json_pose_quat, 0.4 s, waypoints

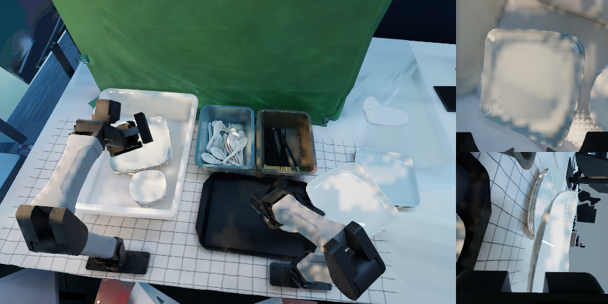R 172 -349 141, 47 -79 -40, 21 -34 92, 5. L 340 338 198, 47 -2 -88, -82 -40 -42, 37. Camera -112 -47 966, 51 2 -86, 7 -100 3
{"right": {"position": [0.172, -0.349, 0.141], "rotation": [0.530, 0.806, 0.223, 0.143], "gripper": 0.005}, "left": {"position": [0.340, 0.338, 0.198], "rotation": [0.123, -0.811, 0.534, -0.206], "gripper": 0.037}}

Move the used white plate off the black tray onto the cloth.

{"right": {"position": [0.136, -0.401, 0.111], "rotation": [0.531, 0.843, 0.071, 0.047], "gripper": 0.000}, "left": {"position": [0.330, 0.352, 0.174], "rotation": [0.139, -0.747, 0.639, -0.118], "gripper": 0.035}}
